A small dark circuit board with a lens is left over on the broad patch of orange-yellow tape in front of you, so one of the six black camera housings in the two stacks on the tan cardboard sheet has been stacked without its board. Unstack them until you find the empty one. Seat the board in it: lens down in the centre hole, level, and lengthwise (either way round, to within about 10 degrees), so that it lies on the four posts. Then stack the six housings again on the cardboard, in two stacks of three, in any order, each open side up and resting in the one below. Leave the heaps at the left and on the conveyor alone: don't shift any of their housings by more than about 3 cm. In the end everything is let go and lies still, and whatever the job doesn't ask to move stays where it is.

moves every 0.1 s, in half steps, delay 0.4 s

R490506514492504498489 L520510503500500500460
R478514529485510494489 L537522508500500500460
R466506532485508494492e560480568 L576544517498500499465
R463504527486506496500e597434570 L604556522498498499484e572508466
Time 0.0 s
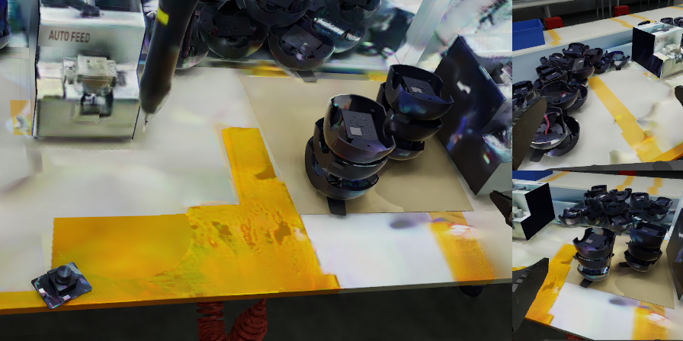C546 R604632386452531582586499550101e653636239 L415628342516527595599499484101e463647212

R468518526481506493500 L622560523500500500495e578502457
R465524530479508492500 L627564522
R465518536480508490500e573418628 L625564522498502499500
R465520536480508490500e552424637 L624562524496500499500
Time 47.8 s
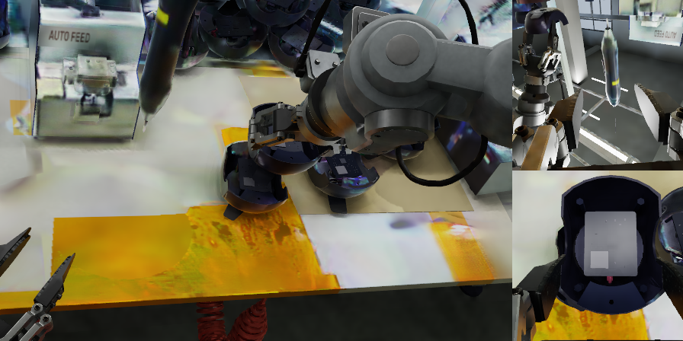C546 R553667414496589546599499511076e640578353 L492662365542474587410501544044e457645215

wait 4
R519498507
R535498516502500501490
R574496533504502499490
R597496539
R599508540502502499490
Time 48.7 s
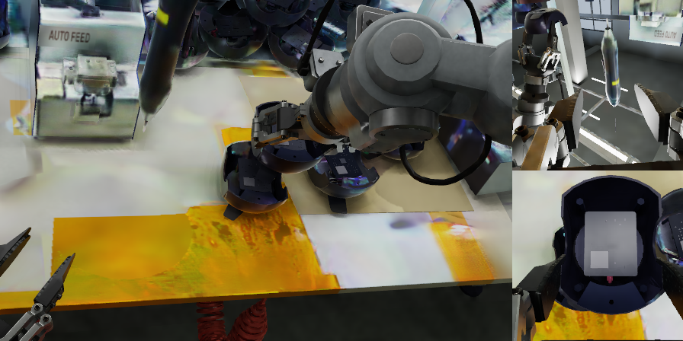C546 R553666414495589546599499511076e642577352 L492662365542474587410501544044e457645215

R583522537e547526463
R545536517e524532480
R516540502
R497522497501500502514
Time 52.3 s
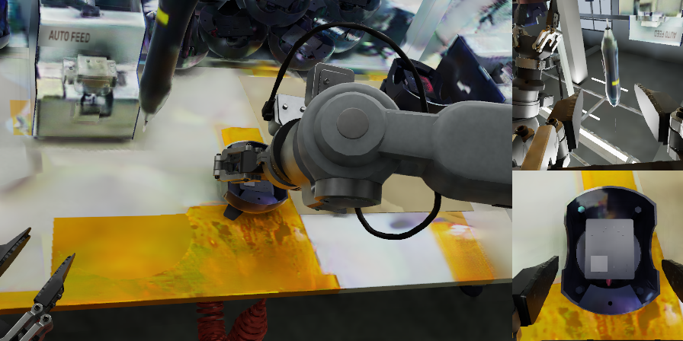C546 R547681410496586550600499508084e635591354 L492662365542474587410501544044e457645215

R498500499500500500488
R500500500
hold
R500478500
R500456500
R513410514
R528378520
R528388526
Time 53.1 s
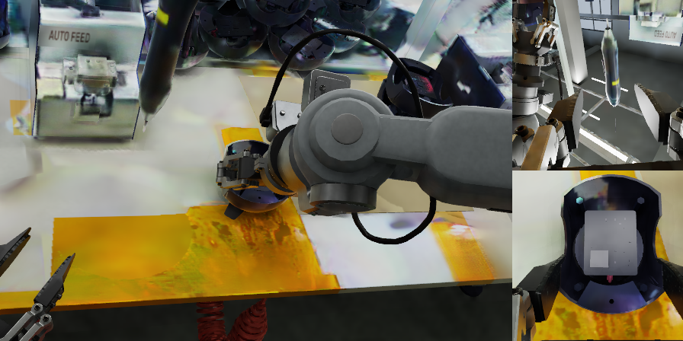C546 R547682410497587550600499508076e635591354 L492662365542474587410501544044e457645215

R518418517502500501490
R511462507
R502482507
hold
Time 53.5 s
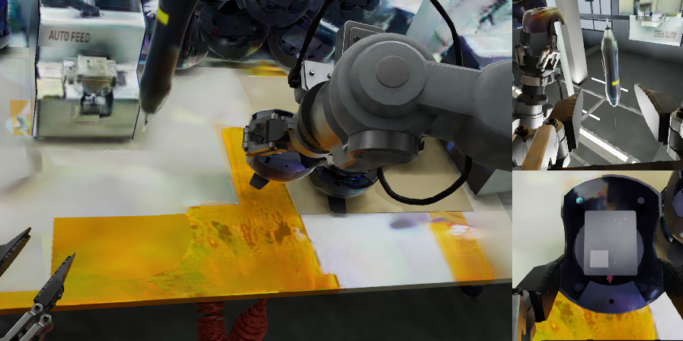C546 R551665412498587549600499507076e640585353 L492662365542474587410501544044e457645215

hold
hold
hold
R516496511
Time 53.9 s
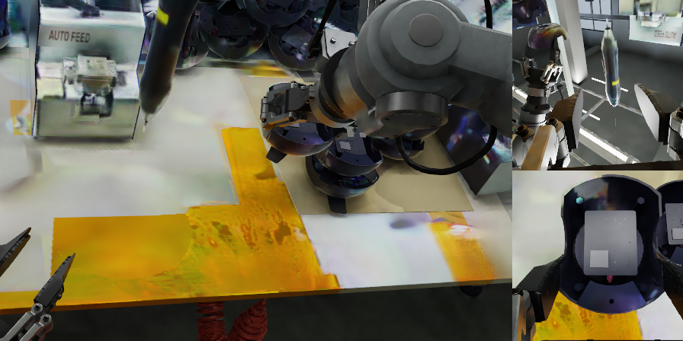C546 R553658414498587549600499507076e643581352 L492662365542474587410501544044e457645215

R532496519498498501490
R570494540
R596492558495502503490
R596506558496504501490
R580520549498504501490
R544534522
R521542506
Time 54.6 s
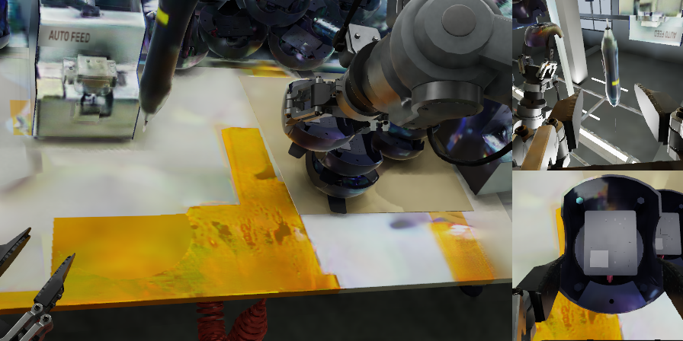C546 R562658418496588547600500510076e648580348 L492662365542474587410501544044e457645215

R501528496500502500514
R502512499500502500513
R500504500500500500511
hold
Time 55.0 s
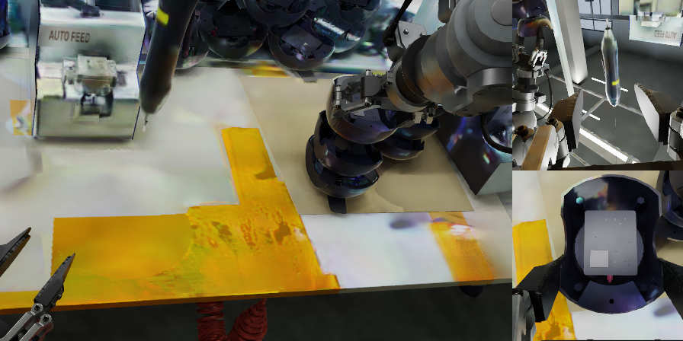C546 R575661426496589546600501508076e655580343 L492662365542474587410501544044e457645215

R501504498
R501504498
hold
hold
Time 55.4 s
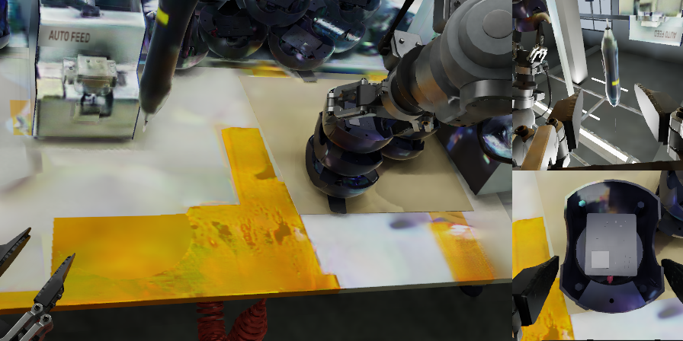C546 R575663426496589546600501507087e655581343 L492662365542474587410501544044e457645215

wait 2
R500486500
R499472502
R501438504
R503414505504500501500
R516400494518500501500
R529402479529500502500
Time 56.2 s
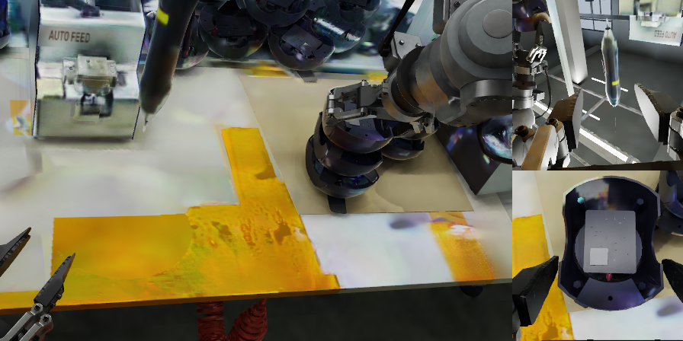C546 R575663426496589546600500507088e655581343 L492662365542474587410501544044e457645215

R525432470524498502500
R514454473520496501500
R504478485510498501500
R496492491
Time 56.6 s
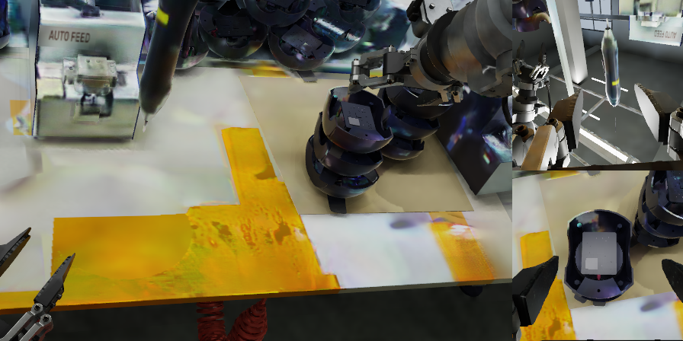C546 R580645425497584555600500506088e660577339 L492662365542474587410501544044e457645215

R498496499
R498496499
R499496502
R499496502
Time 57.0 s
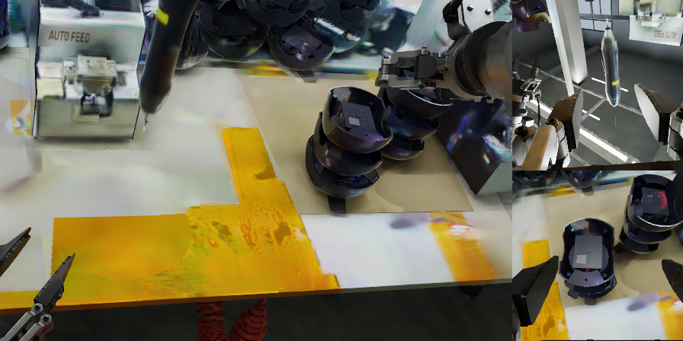C546 R582639421496579562600499507088e666576332 L492662365542474587410501544044e457645215

R499496502
hold
hold
hold
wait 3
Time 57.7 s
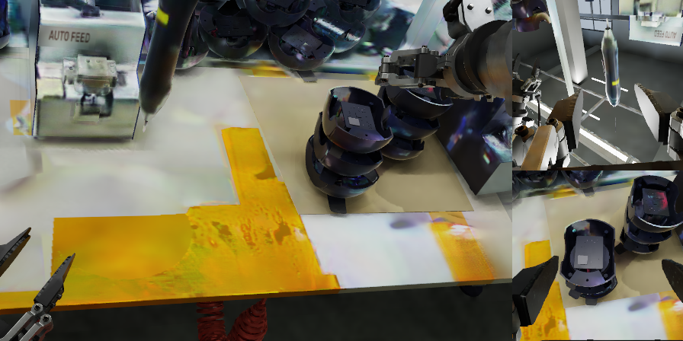C546 R582639421496579562600500507088e666576332 L492662365542474587410501544044e457645215

hold
hold
hold
hold
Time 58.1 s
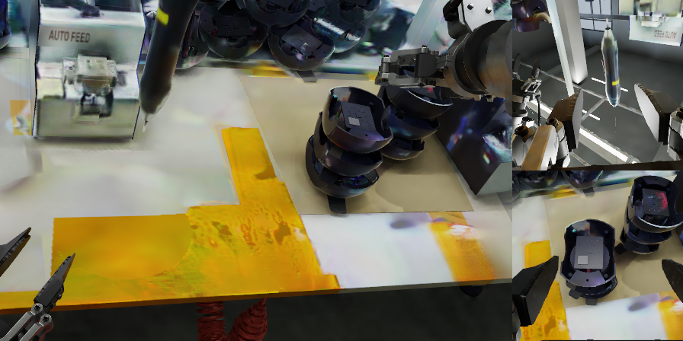C546 R582639421496579562600500507088e666576332 L492662365542474587410501544044e457645215

hold
hold
hold
hold
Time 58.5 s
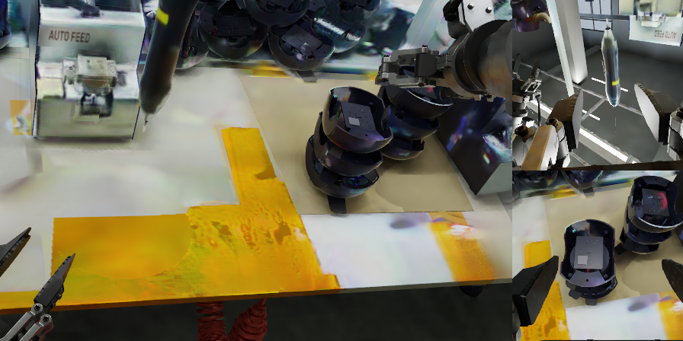C546 R582639421496579562600500507088e666576332 L492662365542474587410501544044e457645215

done
